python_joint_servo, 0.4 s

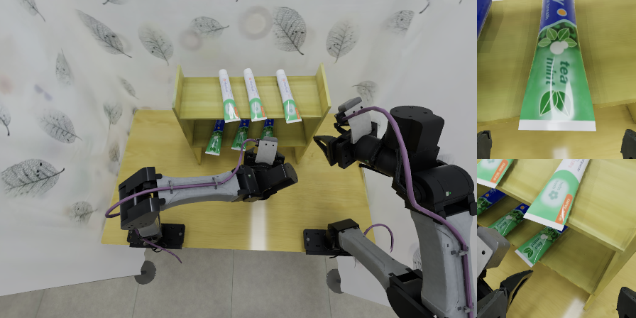R joints 16 54 85 -66 -16 -10, 214 -198 407, 67 49 -56, 58 -81 -1, 59. L joints -73 104 76 -26 -52 -47, 255 -62 204, 86 -11 -50, -13 -99 0, 70. Camera -74 -3 896, 40 4 -92, 4 -100 -2
right.servo_j([0.285, 0.945, 1.488, -1.158, -0.279, -0.183])
right.gripper.move(0.059)
left.servo_j([-1.270, 1.809, 1.325, -0.456, -0.914, -0.828])
left.gripper.move(0.070)

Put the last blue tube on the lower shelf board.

left.servo_j([-1.436, 1.576, 1.100, -0.720, -0.991, -1.108])
